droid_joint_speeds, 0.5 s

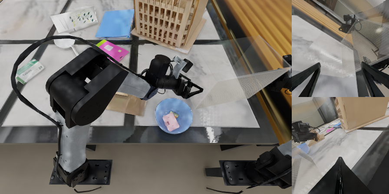R joints -40 134 92 -81 -74 -105, 380 -420 95, 51 83 -23, 76 -56 -32, 0. L joints -41 122 64 39 43 -19, 320 -121 103, 7 -97 -24, -83 -19 52, 98. Camera 2 77 556, 50 0 -87, 0 -100 0

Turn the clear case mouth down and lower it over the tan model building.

[0.00, 0.01, 0.00, 0.00, 0.00, 0.00, 1.00, 0.00, -0.01, -0.01, 0.00, 0.00, 0.00, 0.00]
